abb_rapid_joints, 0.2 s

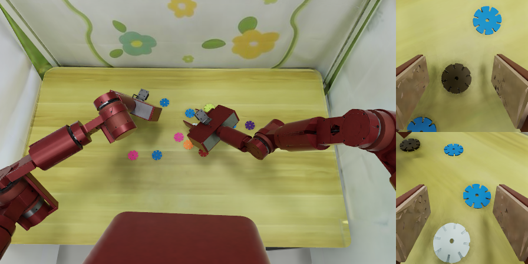R joints -7 100 108 55 -43 -30 -6, 530 21 43, 55 61 -58, 75 -66 1, 47. L joints 25 86 -25 -69 -34 74 -37, 559 174 46, 40 -15 -90, -35 -94 0, 48. Camera 120 -11 930, 38 1 -93, 4 -100 0
T_ROB_R: MoveAbsJ [-6.6,100.0,107.8,55.2,-42.8,-29.7,-6.4], vmax, fine, tool0;
T_ROB_R: g_MoveTo 47.0;
T_ROB_L: MoveAbsJ [25.1,86.3,-24.6,-69.3,-33.6,73.5,-37.1], vmax, fine, tool0;
T_ROB_L: g_MoveTo 48.0;

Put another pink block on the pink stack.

T_ROB_R: MoveAbsJ [-8.1,103.1,109.5,57.2,-43.9,-30.1,-10.3], vmax, fine, tool0;
T_ROB_R: g_MoveTo 48.1;
T_ROB_L: MoveAbsJ [25.5,86.2,-24.7,-69.3,-33.3,73.4,-37.6], vmax, fine, tool0;
T_ROB_L: g_MoveTo 47.8;
